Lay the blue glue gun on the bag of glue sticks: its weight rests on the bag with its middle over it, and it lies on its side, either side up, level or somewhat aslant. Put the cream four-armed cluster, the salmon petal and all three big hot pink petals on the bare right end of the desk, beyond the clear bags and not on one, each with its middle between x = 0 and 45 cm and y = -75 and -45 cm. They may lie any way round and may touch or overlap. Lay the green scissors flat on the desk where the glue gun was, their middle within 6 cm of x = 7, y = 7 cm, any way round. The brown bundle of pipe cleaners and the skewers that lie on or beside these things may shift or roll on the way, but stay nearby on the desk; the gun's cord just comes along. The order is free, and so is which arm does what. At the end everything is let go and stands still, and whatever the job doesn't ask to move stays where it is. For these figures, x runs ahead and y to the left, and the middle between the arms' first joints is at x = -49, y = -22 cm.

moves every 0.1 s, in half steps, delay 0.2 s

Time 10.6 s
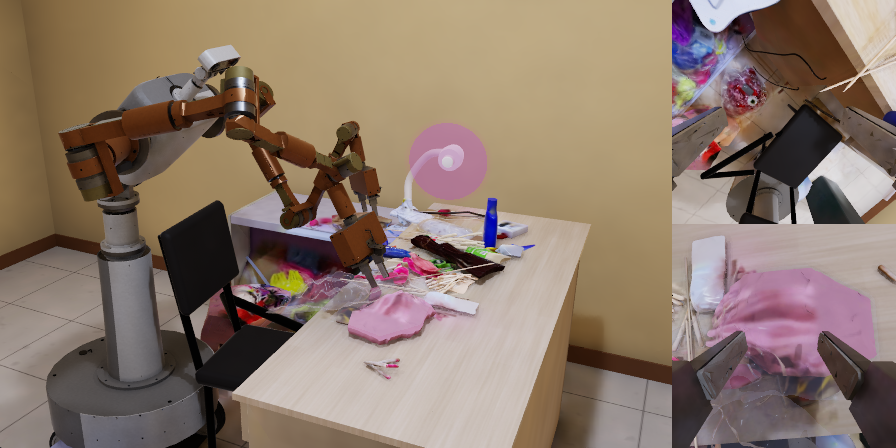C520 R524683653543587478450503414052e448575613 L526695807522597492533485407084e470698813

R512502631501486504500
R510502631499486504500
R510502631499486506500
R510502629499488506500
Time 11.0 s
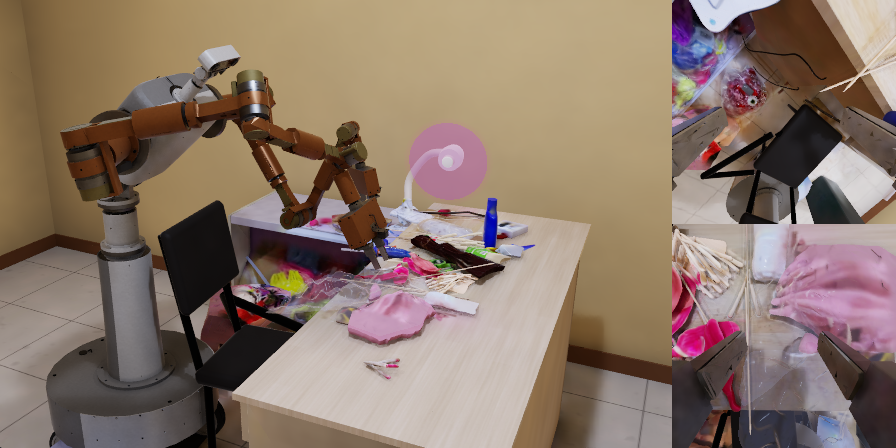C520 R527683676542589482458501409052e452579629 L526695807522597492533485407084e470698813

R506502601499490504500
R503502574499492504500
R504500538
R500502512
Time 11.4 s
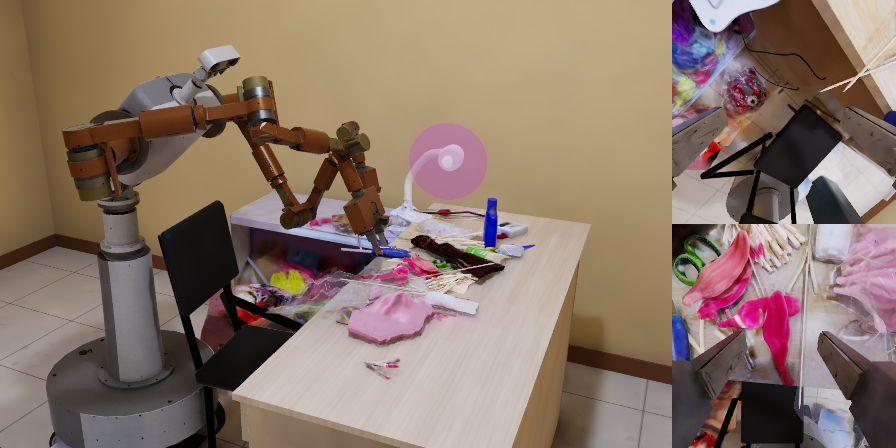C520 R529683701540590484466499406052e454585648 L526695807522597492533485407084e470698813

hold
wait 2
R502526498
R503554496
R503570495
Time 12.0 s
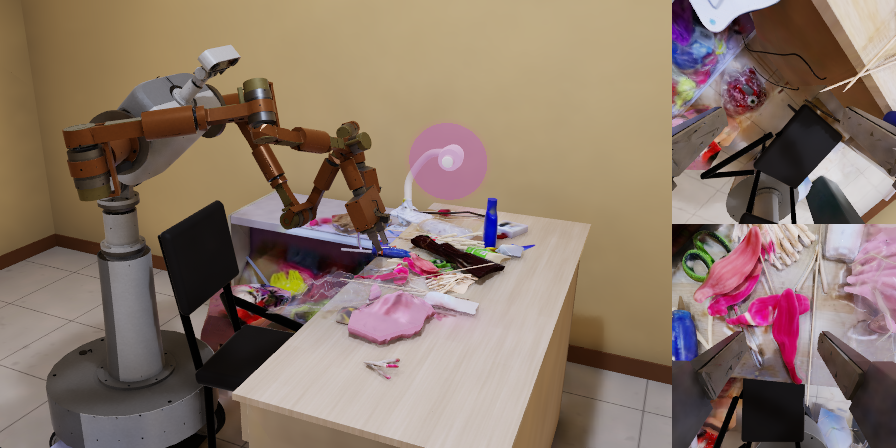C520 R529685703540591485467499406052e454588651 L526695807522597492533485407084e470698813

R503572495
R503560496
R500550498
R500538498e502538498
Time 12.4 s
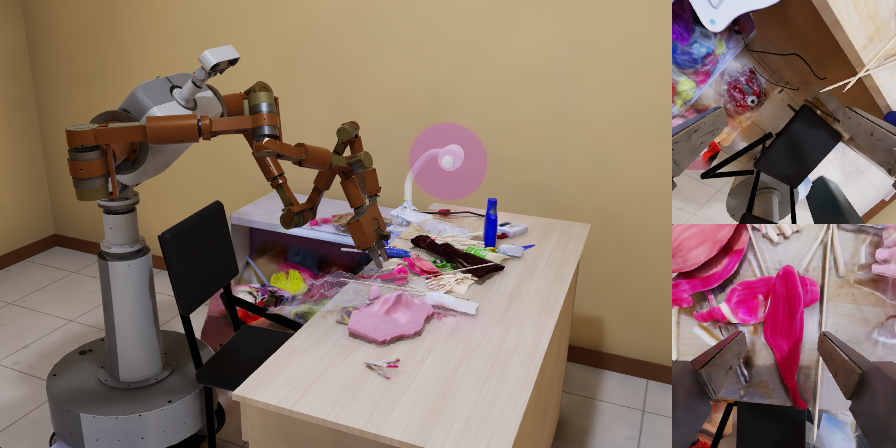C520 R529699701539591485467498406052e455596651 L526695807522597492533485407084e470698813

R502530498e503536496
R500522500
R500516498
R500508500
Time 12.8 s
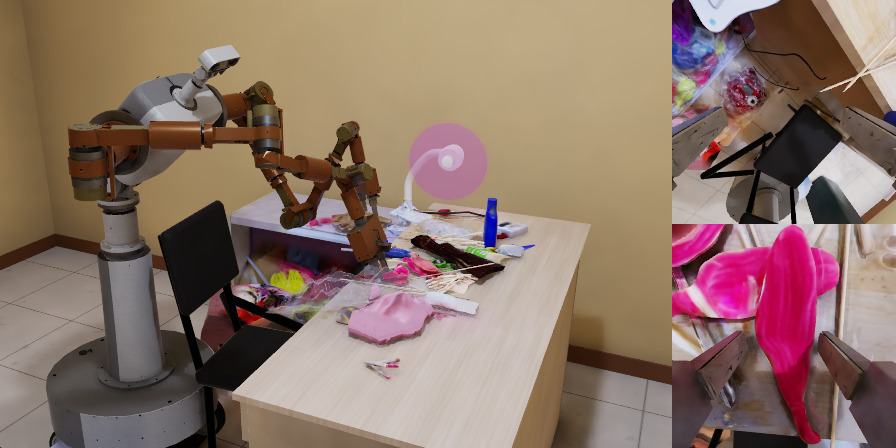C520 R530705701540591485467499406052e455602652 L526695807522597492533485407084e470698813

hold
hold
hold
R500500500500500500494
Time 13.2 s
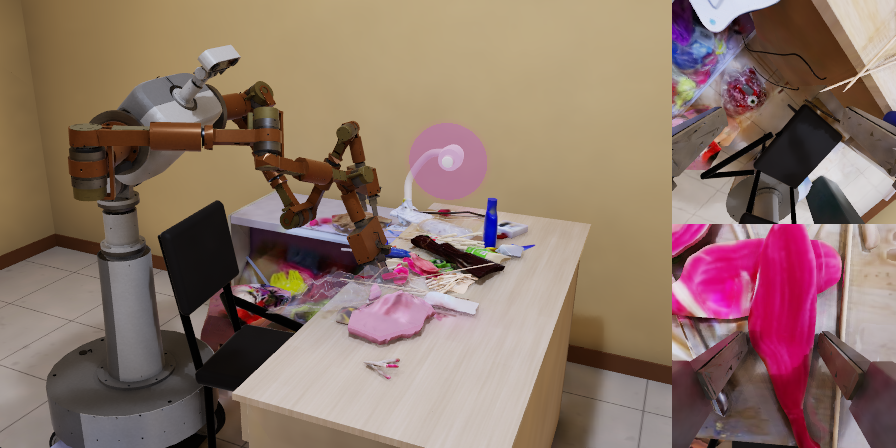C520 R530706701539591484466498406052e455603652 L526695807522597492533485407084e470698813

R500500502500500500494
R500500502500500500488
R500500500500500500488
R500500498500500500488
R500498500500500500488
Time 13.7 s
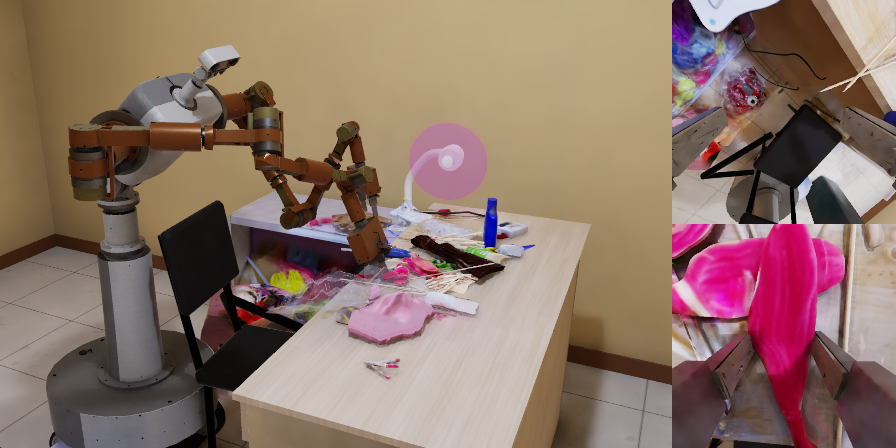C520 R530706702540591485466499406037e455603652 L526695807522597492533485407084e470698813

R500498500498500500488
R500500500500500500494
R500500500500500500494
R500500502500500500494
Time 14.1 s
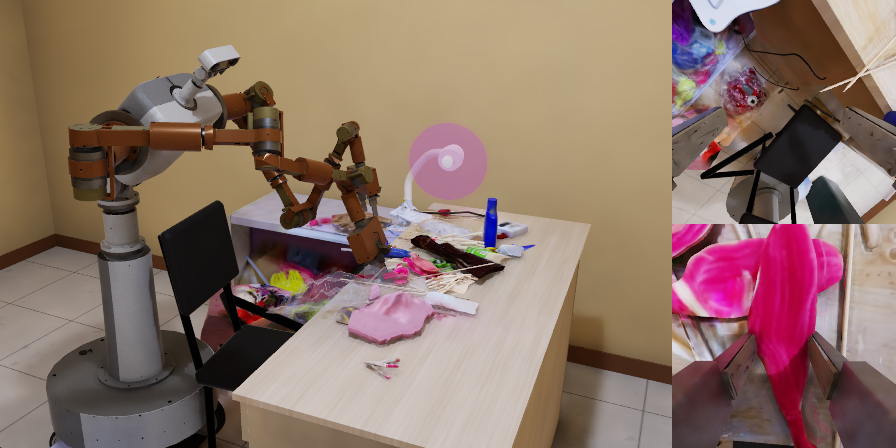C520 R530706701540590484466498406034e455603652 L526695807522597492533485407084e470698813

R500500500500500500504
hold
R497470495
R493440492
R493414484
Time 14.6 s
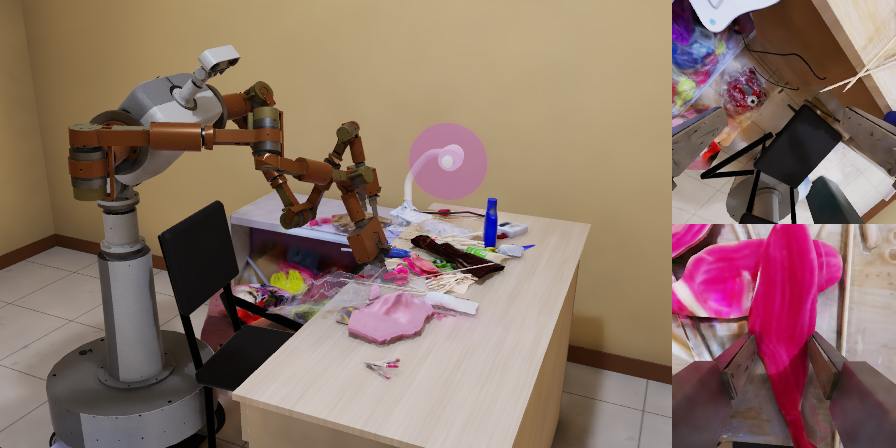C520 R529705701539591484467498406034e455601651 L526695807522597492533485407084e470698813

R492404478500502498500
R491416445
R489434416
R491466386500504500500
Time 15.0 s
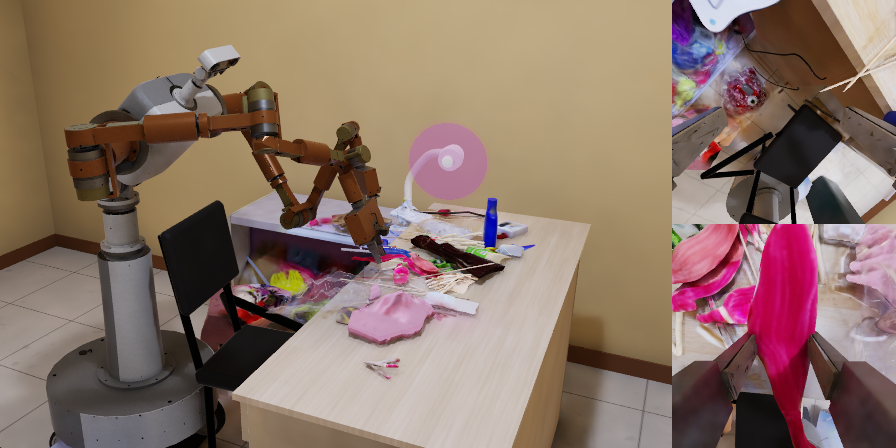C520 R527687696540591485467499406034e454589641 L526695807522597492533485407084e470698813

R490490371
R489498365
R489500365
R491498365500502498500
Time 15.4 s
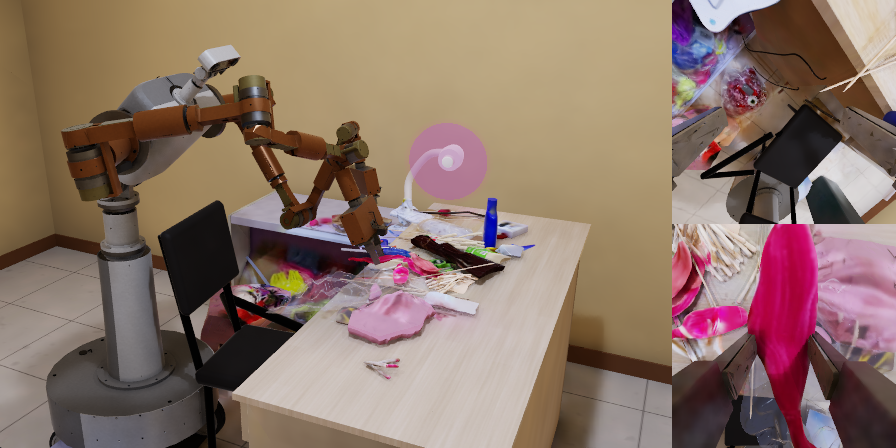C520 R524683671539591484465499406034e451581621 L526695807522597492533485407084e470698813

R491500365
R489500365502502500500
R489502367
R489502365500504500500
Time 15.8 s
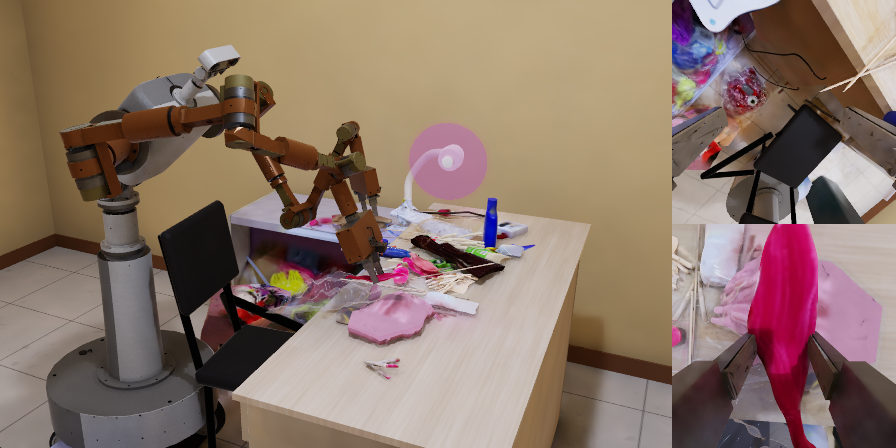C520 R523683646540590484464499407034e445578602 L526695807522597492533485407084e470698813

R489502367
R487500367
R487500367502504498500
R489502367
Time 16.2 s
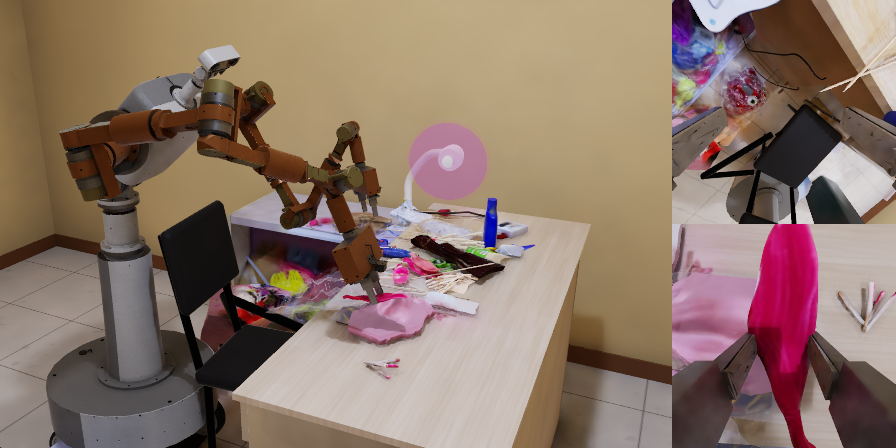C520 R520684618539590483464499407034e435578583 L526695807522597492533485407084e470698813

R487502365
R487506367
R488510369
R490528390500504500500
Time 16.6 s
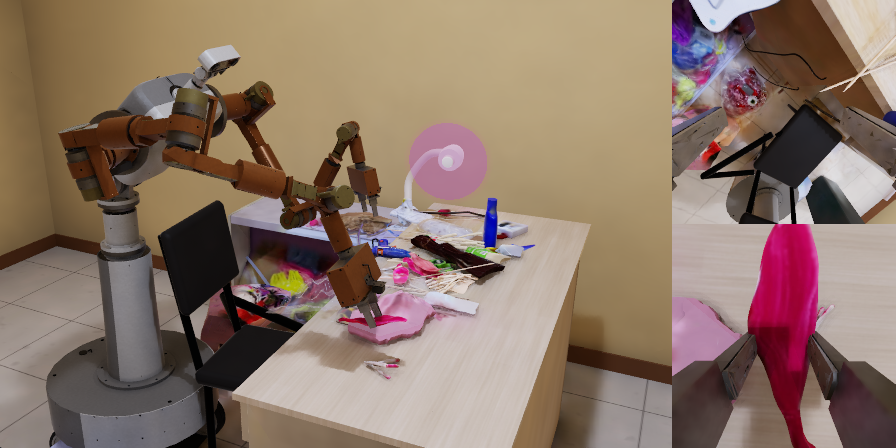C520 R518684587540590484463499407034e422580567 L526695807522597492533485407084e470698813

R490546410
R493562437
R495572454
R495560473
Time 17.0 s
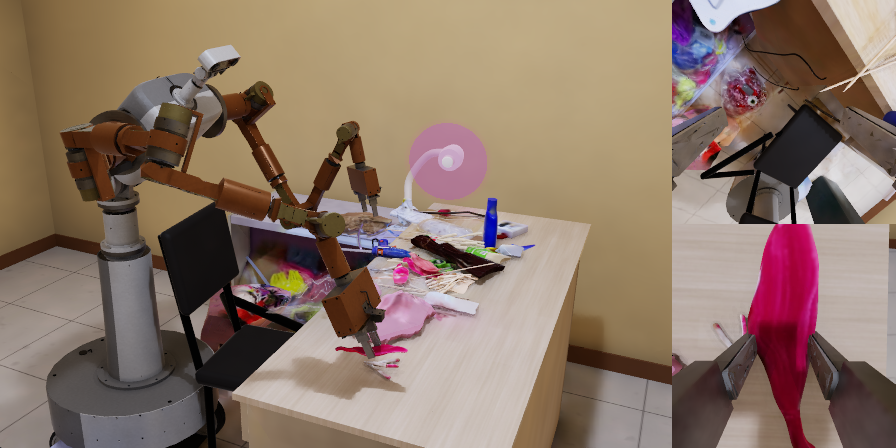C520 R516690569540590483462499408034e416585560 L526695807522597492533485407084e470698813

R497544485
R500536492
R499536494
R498522498500502500516
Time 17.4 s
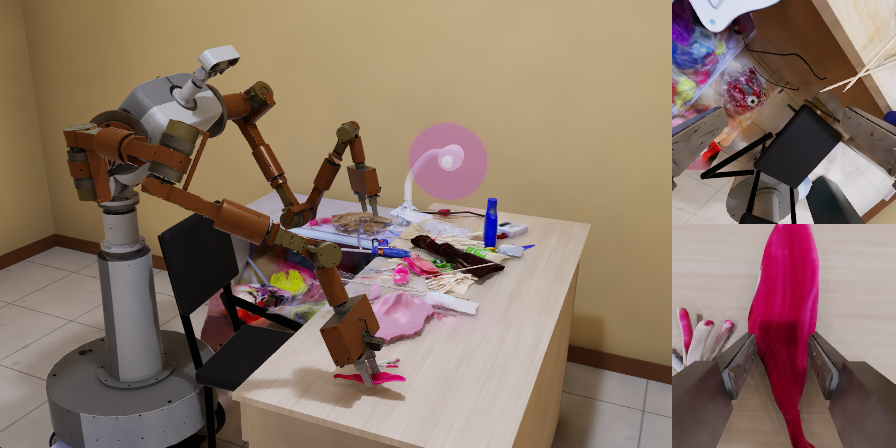C520 R515702563539590483461499408034e417591559 L526695807522597492533485407084e470698813

R498506500500502500516
R500500500500500500506
R500500500
hold
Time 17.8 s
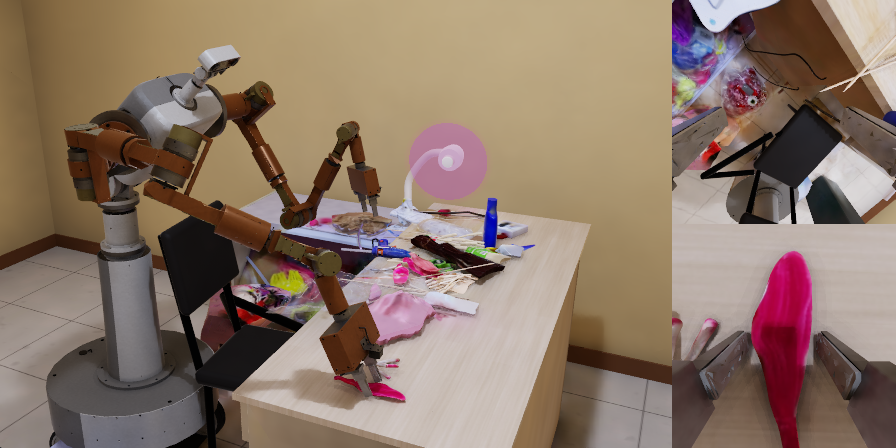C520 R515705563539590482460499408050e417593559 L526695807522597492533485407084e470698813

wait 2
R497472505500490498500
R494444511501482496500
R495418525503474495500
R496408540504464493500
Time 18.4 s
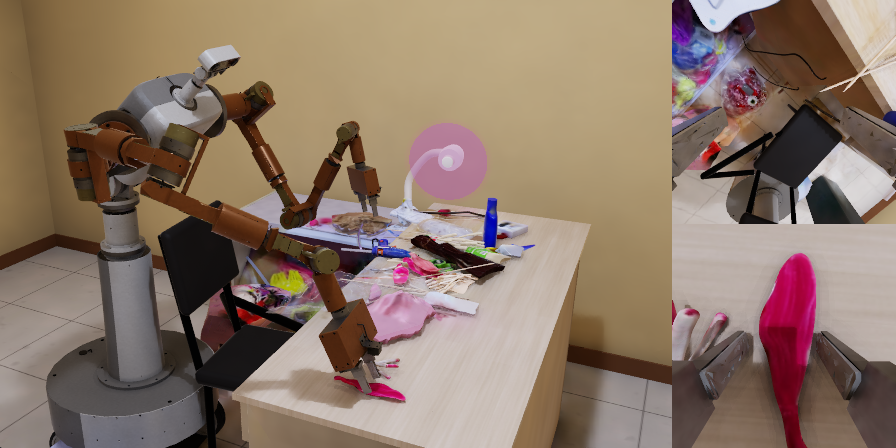C520 R515702564541590484466499406050e415592558 L526695807522597492533485407084e470698813

R505428573504460491500
R514452601506458489500
R520478621506458491500
R523494625504460493500
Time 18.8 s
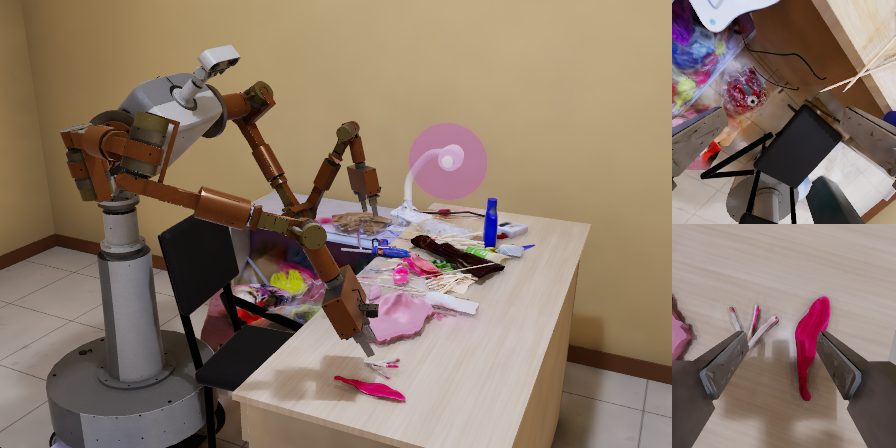C520 R516685579549587501497503400050e408587554 L526695807522597492533485407084e470698813

R523504627504460493500
R525502628504460491500
R523504625504460493500
R523502627506462493500
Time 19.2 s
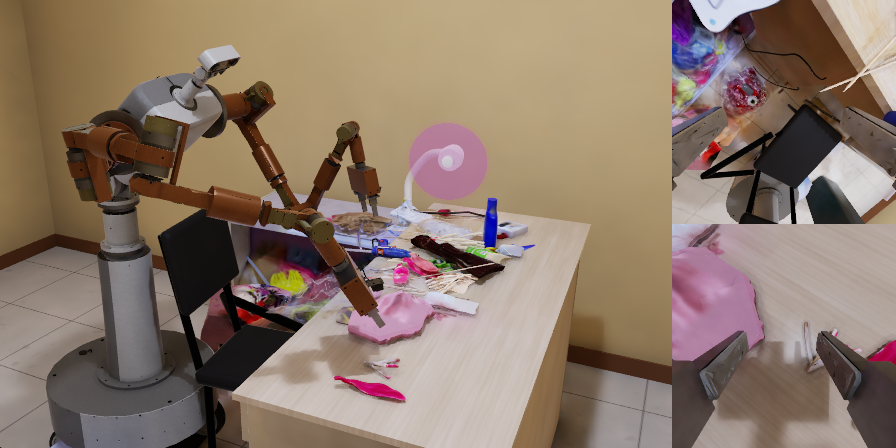C520 R521684605552584519527505404050e414591557 L526695807522597492533485407084e470698813

R522504629506462493500
R523504627504460493500e552528544
R523504627504460493500e555530548
R523502627506462493500
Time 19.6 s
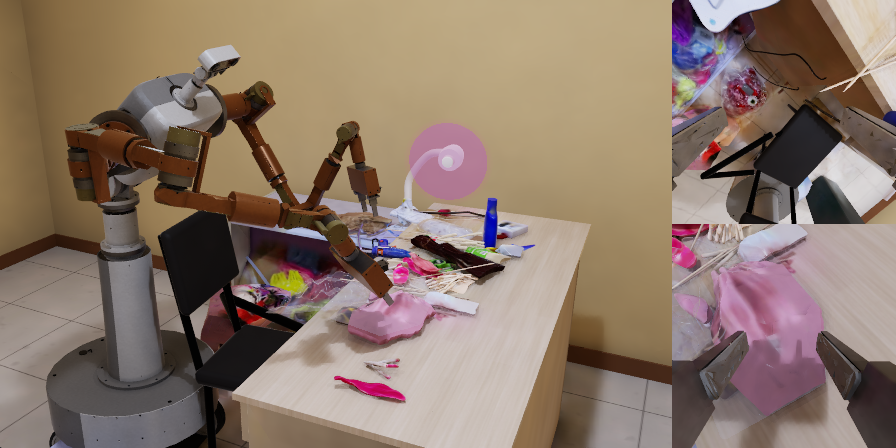C520 R526684632548580536555505416050e424597565 L526695807522597492533485407084e470698813

R522502629506462493500
R523504627504462493500
R522504629504460493500
R520504629505460495500
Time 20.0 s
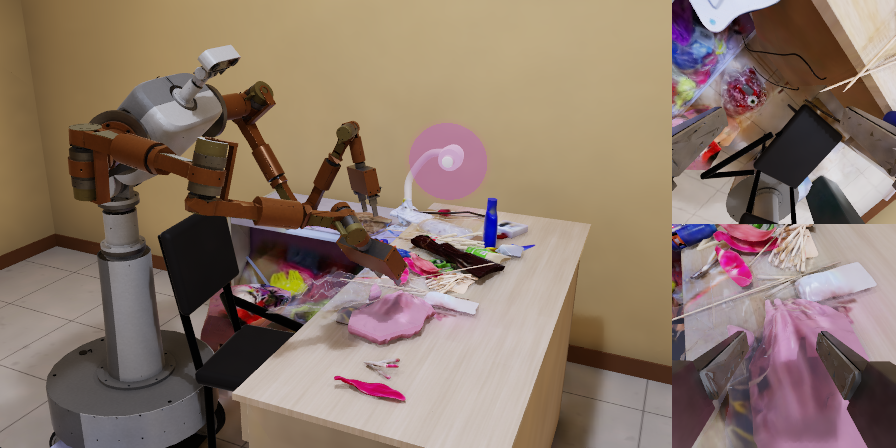C520 R530684655541577549574503433050e433604575 L526695807522597492533485407084e470698813

R518502628505462495500
R519502624503464495500
R516502599503472495500
R511502574503478496500
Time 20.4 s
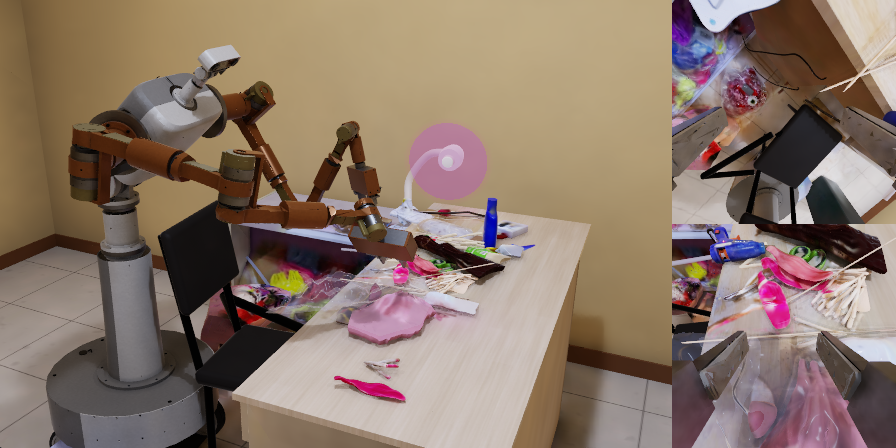C520 R536685684528574562592499460050e445614593 L526695807522597492533485407084e470698813

R505502536502488498500
R500500512
hold
hold
